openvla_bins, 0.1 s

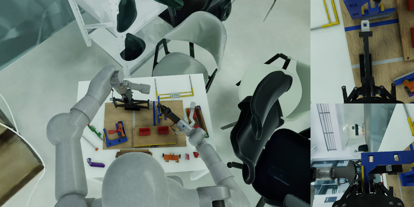R 26 16 1248, -74 -62 28, 0 40 91, 13. L -131 -16 1268, 25 40 88, -7 91 -40, 8. Camera 1278, -1 -40 -92

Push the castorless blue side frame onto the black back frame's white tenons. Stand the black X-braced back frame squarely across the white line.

130 128 128 128 128 128 0 128 128 131 128 126 124 0
